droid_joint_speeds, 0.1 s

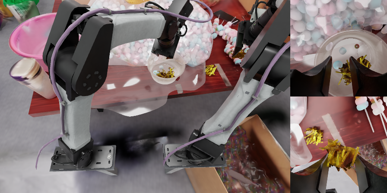R joints -33 112 100 -60 -6 -17, 352 -407 124, 31 -8 -95, -26 -97 -1, 47. L joints -42 114 91 -33 -16 -15, 385 -105 93, 58 -15 -80, -35 -93 -8, 34. Camera -86 -12 564, 50 -2 -87, -3 -100 1

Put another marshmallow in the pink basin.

[0.00, 0.00, 0.00, 0.00, 0.00, 0.00, 0.50, -0.02, 0.19, 0.07, -0.05, -0.01, -0.02, 0.62]
